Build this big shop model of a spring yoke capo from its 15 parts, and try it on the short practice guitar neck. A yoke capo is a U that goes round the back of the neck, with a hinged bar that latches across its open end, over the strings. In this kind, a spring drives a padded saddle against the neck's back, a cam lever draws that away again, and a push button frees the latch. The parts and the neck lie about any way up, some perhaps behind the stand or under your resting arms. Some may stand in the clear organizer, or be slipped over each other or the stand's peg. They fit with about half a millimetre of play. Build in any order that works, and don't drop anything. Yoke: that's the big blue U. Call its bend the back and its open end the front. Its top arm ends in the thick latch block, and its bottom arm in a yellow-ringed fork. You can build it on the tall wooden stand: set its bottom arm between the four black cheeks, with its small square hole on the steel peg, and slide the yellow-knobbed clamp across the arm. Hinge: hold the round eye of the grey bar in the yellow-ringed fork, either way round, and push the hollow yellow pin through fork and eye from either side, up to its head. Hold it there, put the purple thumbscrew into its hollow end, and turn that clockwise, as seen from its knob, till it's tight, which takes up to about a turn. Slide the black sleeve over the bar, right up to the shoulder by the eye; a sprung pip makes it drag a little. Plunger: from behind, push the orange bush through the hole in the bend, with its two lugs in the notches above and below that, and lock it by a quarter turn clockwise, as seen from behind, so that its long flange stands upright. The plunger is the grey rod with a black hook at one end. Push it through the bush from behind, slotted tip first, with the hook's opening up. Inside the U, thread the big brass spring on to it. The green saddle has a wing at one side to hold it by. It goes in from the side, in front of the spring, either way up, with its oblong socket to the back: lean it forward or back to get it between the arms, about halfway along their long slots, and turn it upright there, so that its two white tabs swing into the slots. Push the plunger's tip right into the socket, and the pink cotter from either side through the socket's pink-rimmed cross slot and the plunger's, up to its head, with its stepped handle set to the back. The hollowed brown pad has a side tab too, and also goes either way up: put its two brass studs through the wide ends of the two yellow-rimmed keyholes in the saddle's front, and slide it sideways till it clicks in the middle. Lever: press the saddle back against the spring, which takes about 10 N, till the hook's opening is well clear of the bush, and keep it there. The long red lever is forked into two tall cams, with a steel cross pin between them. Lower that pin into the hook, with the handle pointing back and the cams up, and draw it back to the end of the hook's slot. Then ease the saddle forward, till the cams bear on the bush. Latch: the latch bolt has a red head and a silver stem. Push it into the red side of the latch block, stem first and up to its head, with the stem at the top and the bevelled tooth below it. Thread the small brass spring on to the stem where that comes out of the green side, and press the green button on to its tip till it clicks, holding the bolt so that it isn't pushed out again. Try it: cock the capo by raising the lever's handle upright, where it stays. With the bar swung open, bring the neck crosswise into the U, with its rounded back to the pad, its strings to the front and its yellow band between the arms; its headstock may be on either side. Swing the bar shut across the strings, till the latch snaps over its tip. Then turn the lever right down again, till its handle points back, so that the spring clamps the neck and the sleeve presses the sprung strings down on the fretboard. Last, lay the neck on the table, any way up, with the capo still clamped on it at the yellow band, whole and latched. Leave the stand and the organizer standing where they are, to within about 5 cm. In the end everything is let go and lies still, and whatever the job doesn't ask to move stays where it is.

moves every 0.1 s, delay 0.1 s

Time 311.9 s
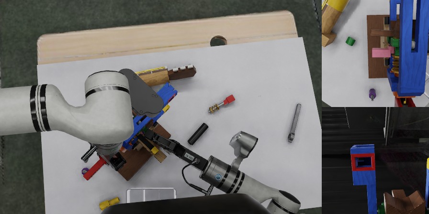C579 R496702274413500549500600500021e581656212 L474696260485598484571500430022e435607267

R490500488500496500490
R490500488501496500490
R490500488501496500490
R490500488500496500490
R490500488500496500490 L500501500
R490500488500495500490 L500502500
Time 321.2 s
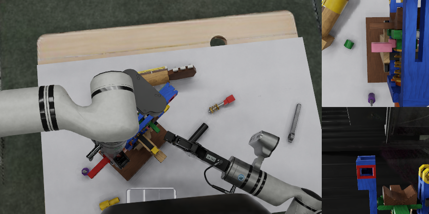C579 R507702273411499546499600501034e588654215 L476700261485598484572500430022e437610266

L501500501500500500511
L503501504
L502501503
L502500503
L502500503
L504489505
L505477506
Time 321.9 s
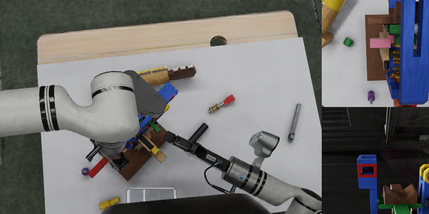C579 R507702273411499546499600501034e588654215 L475699260484597483571499430034e436609266

L504476506505500497500
L501480504507500495500
L497488501510499491500
L496494498513498488500
L493499495510499486500
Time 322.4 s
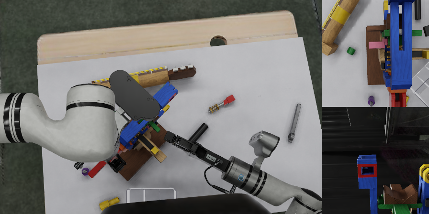C579 R507702273411499546499600501034e588654215 L476690260494600494571500430034e428604264

L493501495508499484500
L491503495503498483500
L492504494500500482500
L493503497502499482500
L494503497504498483500
